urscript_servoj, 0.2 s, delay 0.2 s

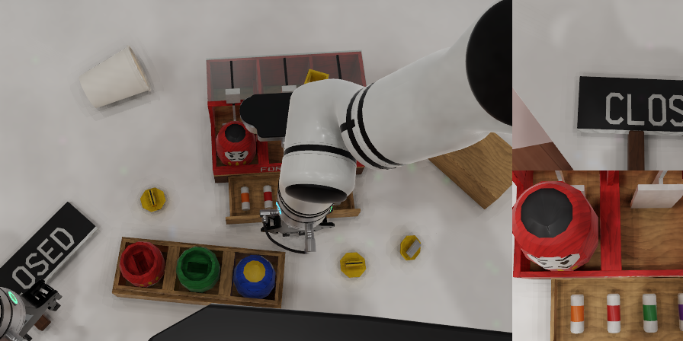R joints 104 106 -21 70 -62 28 79, 304 -46 25, 9 0 -100, -1 -100 0, 14. L joints -52 -65 -2 -120 136 -53 -146, 207 275 59, 10 8 -99, 74 -67 2, 41. Camera 105 21 764, 36 -3 -93, -8 -100 0
servoj([1.8161, 1.8431, -0.3725, 1.2227, -1.0899, 0.4836, 1.3796]) # right
rq_move(197) # right
servoj([-0.9008, -1.1261, -0.0419, -2.0886, 2.3771, -0.9317, -2.5542]) # left
rq_move(89) # left

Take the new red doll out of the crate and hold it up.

servoj([1.8644, 1.7888, -0.3586, 1.2957, -1.0843, 0.4911, 1.4077]) # right
rq_move(136) # right
servoj([-0.6270, -0.9914, -0.2322, -2.0947, 2.3927, -0.7668, -2.9041]) # left
rq_move(0) # left
